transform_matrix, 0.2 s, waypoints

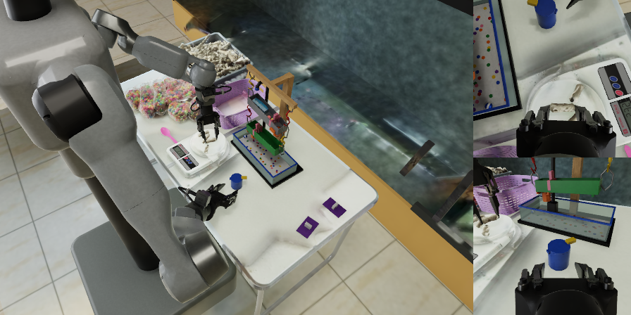R 347 -119 39, 77 39 -50, 46 -89 1, 56. L 405 117 57, -7 -25 -97, -97 23 1, 46. Camera -15 -706 1059, 35 53 -77, 83 -55 0
right matrix: 0.442 0.458 0.772 0.347 0.234 -0.889 0.393 -0.119 0.866 0.007 -0.500 0.039; gripper: 0.056
left matrix: -0.220 -0.973 -0.072 0.405 -0.941 0.231 -0.246 0.117 0.256 0.014 -0.967 0.057; gripper: 0.046

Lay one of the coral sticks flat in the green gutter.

right matrix: 0.442 0.458 0.772 0.347 0.234 -0.889 0.393 -0.118 0.866 0.007 -0.500 0.039
left matrix: -0.190 -0.981 -0.033 0.412 -0.944 0.192 -0.268 0.112 0.269 -0.020 -0.963 0.103; gripper: 0.040
